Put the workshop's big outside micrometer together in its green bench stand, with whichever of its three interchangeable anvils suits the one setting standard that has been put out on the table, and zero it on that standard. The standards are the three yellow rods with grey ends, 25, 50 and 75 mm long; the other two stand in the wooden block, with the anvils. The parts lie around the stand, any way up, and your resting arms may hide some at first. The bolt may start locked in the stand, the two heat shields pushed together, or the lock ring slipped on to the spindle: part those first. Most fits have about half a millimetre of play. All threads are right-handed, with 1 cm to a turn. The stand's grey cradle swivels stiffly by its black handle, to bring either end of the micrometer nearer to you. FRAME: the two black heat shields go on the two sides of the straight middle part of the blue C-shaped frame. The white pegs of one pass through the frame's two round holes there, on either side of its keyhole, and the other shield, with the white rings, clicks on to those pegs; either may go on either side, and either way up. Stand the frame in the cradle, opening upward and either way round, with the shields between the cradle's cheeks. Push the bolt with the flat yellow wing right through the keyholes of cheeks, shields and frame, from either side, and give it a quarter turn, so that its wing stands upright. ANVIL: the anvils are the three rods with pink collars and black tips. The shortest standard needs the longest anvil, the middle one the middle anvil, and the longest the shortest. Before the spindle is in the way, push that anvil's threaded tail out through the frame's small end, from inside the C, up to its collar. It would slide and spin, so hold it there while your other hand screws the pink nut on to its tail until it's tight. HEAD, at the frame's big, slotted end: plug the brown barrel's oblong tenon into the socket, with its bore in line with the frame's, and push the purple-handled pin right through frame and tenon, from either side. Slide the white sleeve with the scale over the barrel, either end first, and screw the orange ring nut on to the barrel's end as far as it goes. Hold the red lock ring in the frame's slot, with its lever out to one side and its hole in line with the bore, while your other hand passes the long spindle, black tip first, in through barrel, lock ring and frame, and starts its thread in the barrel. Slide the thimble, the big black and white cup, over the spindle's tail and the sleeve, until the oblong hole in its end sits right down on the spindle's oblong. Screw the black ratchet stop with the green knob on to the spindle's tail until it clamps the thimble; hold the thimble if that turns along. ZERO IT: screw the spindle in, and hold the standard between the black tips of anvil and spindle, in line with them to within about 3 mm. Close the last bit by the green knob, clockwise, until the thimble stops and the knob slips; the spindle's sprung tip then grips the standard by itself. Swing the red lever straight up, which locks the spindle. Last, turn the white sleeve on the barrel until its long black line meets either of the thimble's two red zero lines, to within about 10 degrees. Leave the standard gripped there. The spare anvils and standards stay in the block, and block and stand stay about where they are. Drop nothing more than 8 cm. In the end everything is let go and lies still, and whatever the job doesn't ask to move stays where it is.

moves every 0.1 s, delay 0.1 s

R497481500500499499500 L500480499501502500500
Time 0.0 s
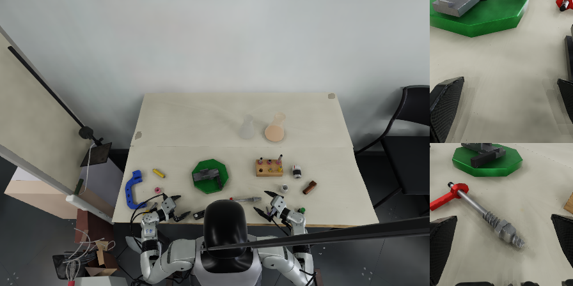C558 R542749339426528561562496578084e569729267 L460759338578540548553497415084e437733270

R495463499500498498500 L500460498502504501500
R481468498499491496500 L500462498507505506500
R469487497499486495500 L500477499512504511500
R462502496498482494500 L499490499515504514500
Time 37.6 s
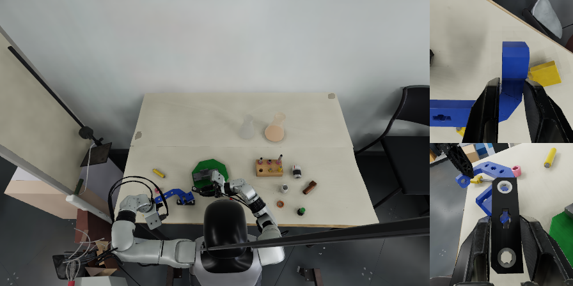C558 R477740346404530500511534593024e546733311 L429752329500599511409504459019e424690286

L513495502496522506490
L518499499493520504490
L516500497492517503490
L515498500494513502490
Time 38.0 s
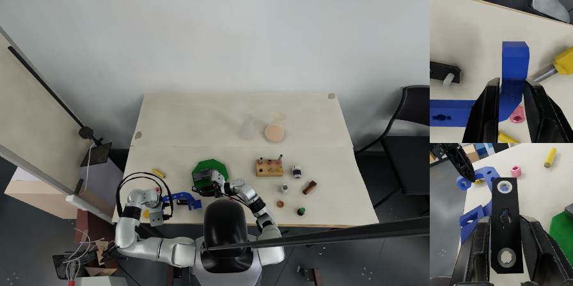C558 R477740346404530500511534593024e546733311 L435750332497600507401498486019e423698291

L510502499495509501490
L508504499496506501490
L507504501497504500490
L507503503499504500490
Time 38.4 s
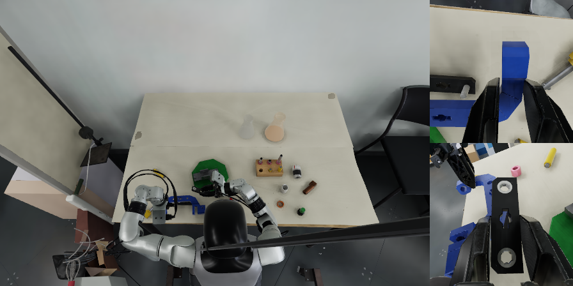C558 R477740346404530500511534593024e546733311 L439751332496600501400496498019e424701296

L507503503499504500490
L507503504499504500490
L505502505500503500490
L503500503
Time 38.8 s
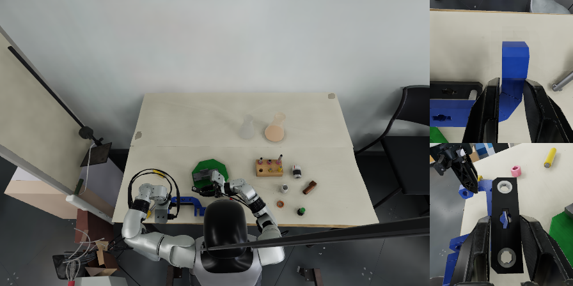C558 R477740346404530500511534593024e546733311 L441753332495600499400495503019e425703298

L501498503
L500497503
L500497503
L501497503
L501497503
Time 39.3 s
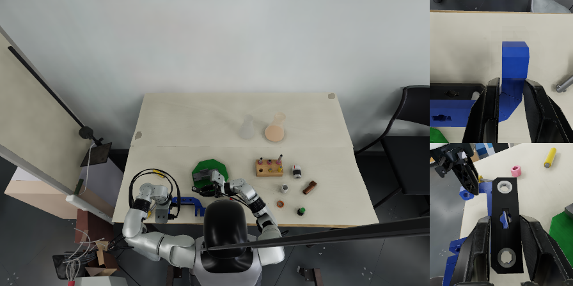C558 R477740346404530500511534593024e546733311 L442754332496600499400496504019e426703299

L500498502
hold
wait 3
L501502499
L502504498
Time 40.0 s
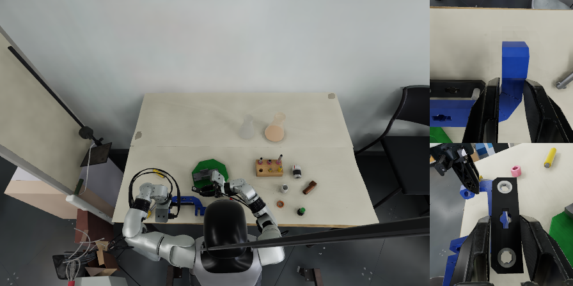C558 R477740346404530500511534593024e546733311 L442753333496600500400496504019e426703299

L501503498
L501502499
L501503500
L501505500
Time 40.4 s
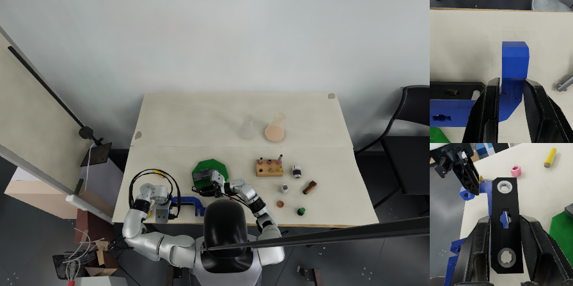C558 R477740346404530500511534593024e546733311 L442754332496600500400496503019e426704298

L501507499
L501508499
L501507500
L501507500
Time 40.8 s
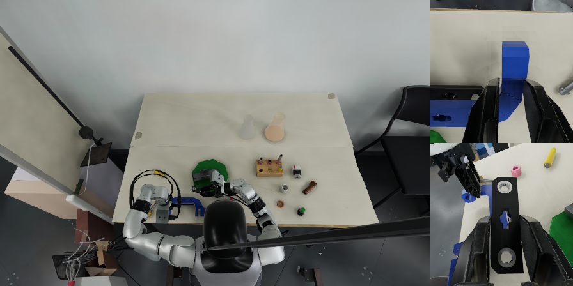C558 R477740346404530500511534593024e546733311 L442755332496600500400496504019e426705298

L500506499
L499505498
L499505497
L499505497
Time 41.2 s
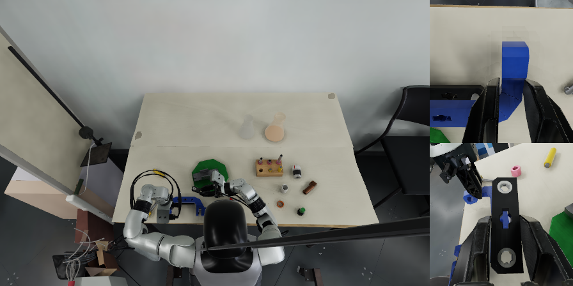C558 R477740346404530500511534593024e546733311 L443756333497600501400497504019e426705298

L499505497
L499505497
L499504497
L499504497
L499504497
L499504497
L499504497
L499504497
L499504497
L500501497
L500498496
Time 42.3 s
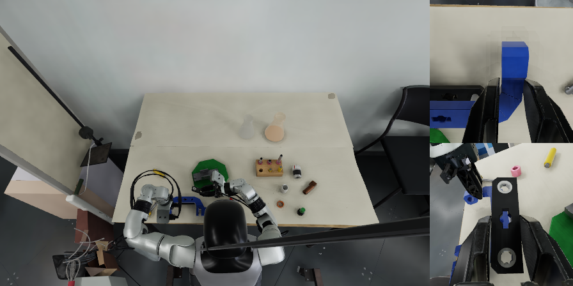C558 R477740346404530500511534593024e546733311 L443756333497600501400497504019e426705298

L501495496498500502490
L501492496
L502494498
L503496499
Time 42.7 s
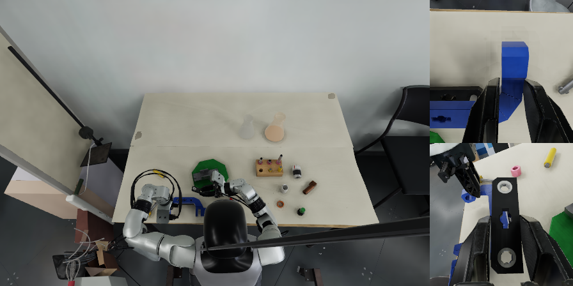C558 R477740346404530500511534593024e546733311 L442755332494600499400494504019e426704298

L503497500
L503498501
L503498501
L503498501
L503498501
L502498501
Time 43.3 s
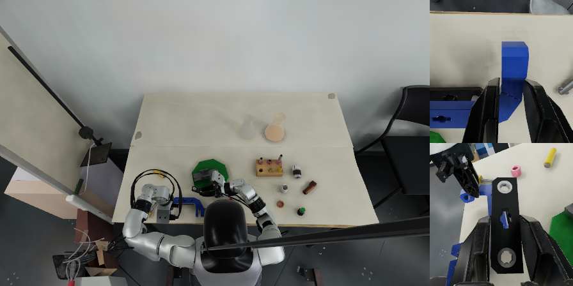C558 R477740346404530500511534593024e546733311 L443755332494600499400494504019e426704298

hold
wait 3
L501500500
L502500500
hold
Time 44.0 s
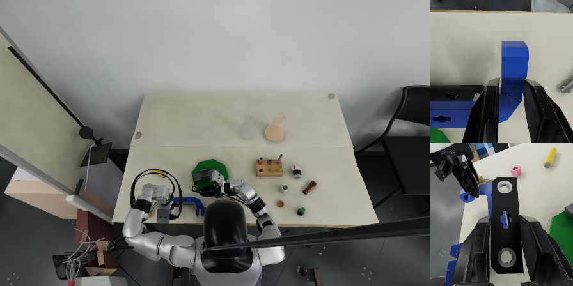C558 R477740346404530500511534593024e546733311 L443754332495600499400495504019e426704299

hold
L500502500
L500504500
L500506500
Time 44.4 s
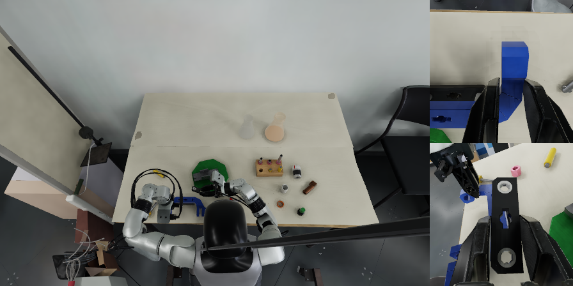C558 R477740346404530500511534593024e546733311 L443754332495600499400495504019e426704299

L500507501
L500506501
L499506501
L499505501
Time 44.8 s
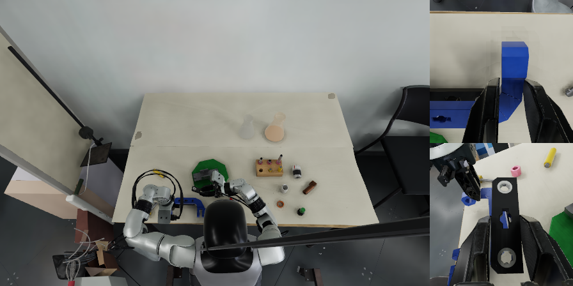C558 R477740346404530500511534593024e546733311 L444756332495600499400495505019e426705299

L500503501
hold
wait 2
L499504500
L499507500
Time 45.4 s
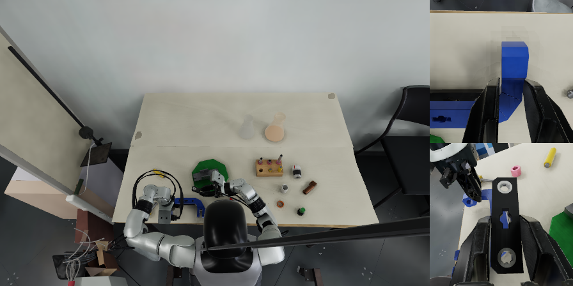C558 R477740346404530500511534593024e546733311 L444757332495600499400495504019e426706299

L499506500
L499506501
L499507501
L500506500
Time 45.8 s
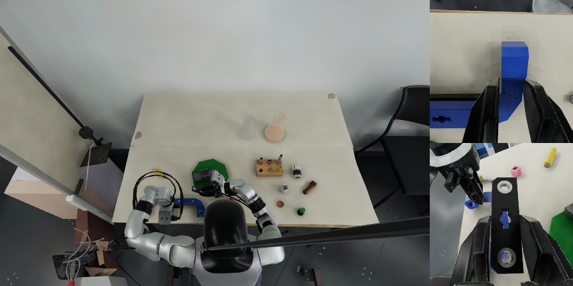C558 R477740346404530500511534593024e546733311 L443759332495600499400495503019e426707298

L499503501
hold
L498501500
hold
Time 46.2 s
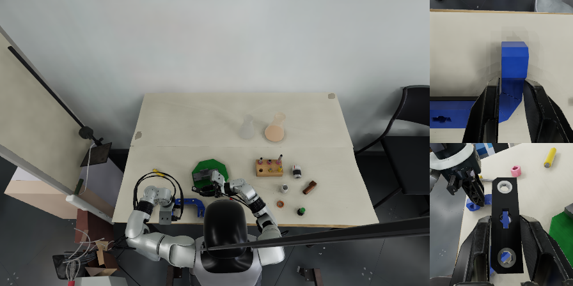C558 R477740346404530500511534593024e546733311 L444760332496600499400496503019e426708299

hold
L499500500
hold
L499500500500500500514
L499500500500500500514
L501499500500500499511
L502499500
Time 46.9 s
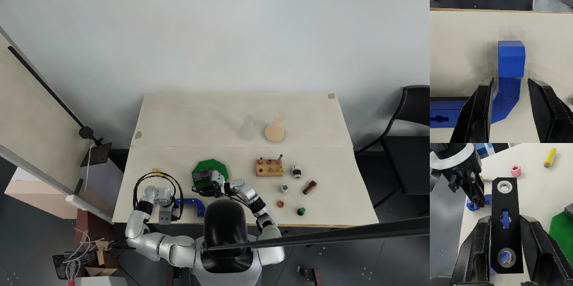C558 R477740346404530500511534593024e546733311 L443760332495600500400495503031e426708299

hold
hold
hold
hold
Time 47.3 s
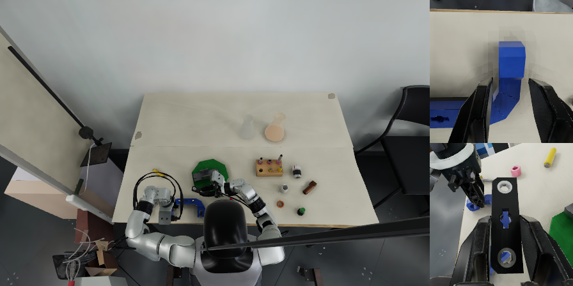C558 R477740346404530500511534593024e546733311 L443760332495600499400495503031e426708299

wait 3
L500486500
L500473500
L501465497
L503466494
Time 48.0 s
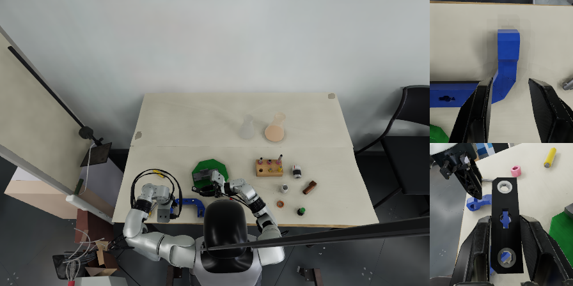C558 R477740346404530500511534593024e546733311 L443753334496600502400495504031e426704299

L503481494497500500500
L502495494496500500500
L500503495497500500500
L500502498
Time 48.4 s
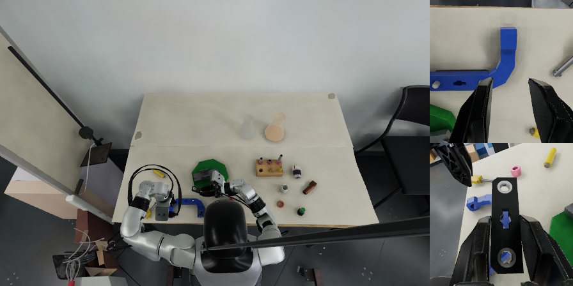C558 R477740346404530500511534593024e546733311 L444746333496600500400496504031e425698299

L500502499
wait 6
R490506498505498494490
R480511495510495488490
R474516494514494484490
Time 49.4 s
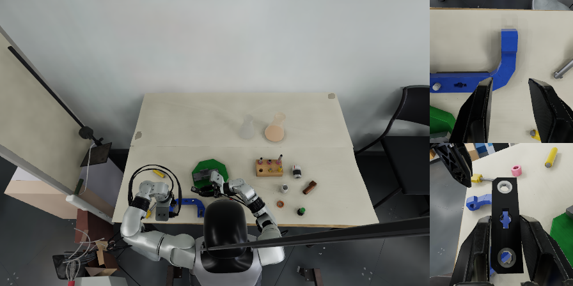C558 R476741345405532500510530595024e545733312 L444746332496600500400496504031e426698299

R473518493514494482490
R475519493513494482490
R478518494512494484490
R485515496509496488490
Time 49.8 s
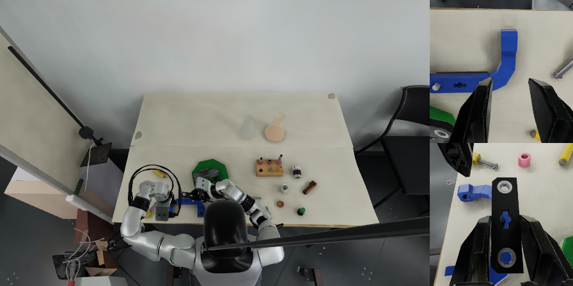C558 R466745342413549499505511599024e539730316 L444746332496600500400496504031e426698299

R490515498506498491490
R493514500504499493490
R494513500504499495490
R495510501504499496490
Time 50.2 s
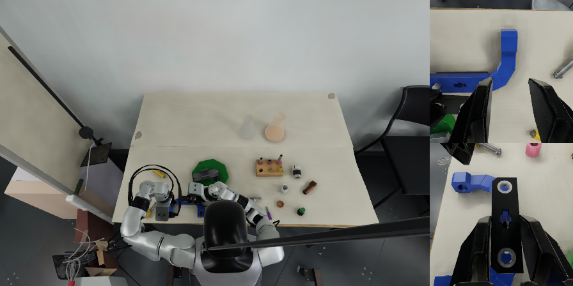C558 R462750341419558500502504600024e535729317 L444746332496600500400496504031e426698299

R495508501504499497490
R495508501503499497490
R495507500503499497490
R495507500503499497490
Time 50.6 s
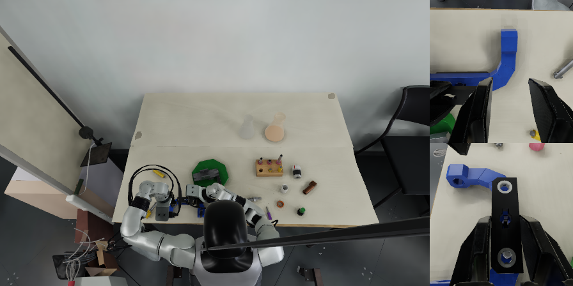C558 R461753340421561500501501600024e533728317 L444746332496600500400496504031e426698299

R497504501
R498502502
R499500502
hold
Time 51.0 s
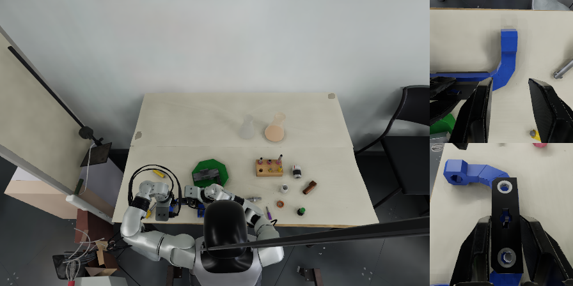C558 R460755340422563501500499600024e532728317 L444746332496600500400496504031e426698299

hold
hold
hold
hold
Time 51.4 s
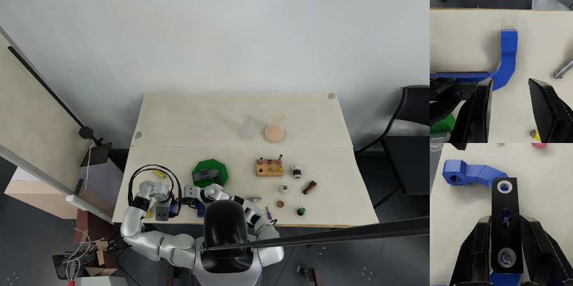C558 R460755340422563501500498600024e532728317 L444746332496600500400496504031e426698299

hold
hold
R500500501
R500501502500501499490
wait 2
R501504501
